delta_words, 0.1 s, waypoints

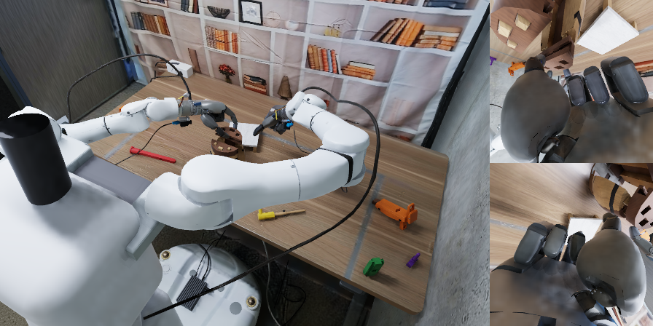R 59 798 896, -51 84 -17, -41 -42 -81, 52, tips -66 -133 233, -64 -197 232, -28 -136 138, -7 -141 132, 7 -152 120. L -54 779 880, 45 86 -23, 45 1 89, 41, tips -68 142 221, -69 196 222, -32 148 126, -15 158 120, 5 162 111. Camera 965, 0 73 68, 100 0 0

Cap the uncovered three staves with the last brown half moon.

R right 0 tipaway 0 open 3t500500500i500501500 L up 1 close 41t500500500i500499500m500500500l500500500
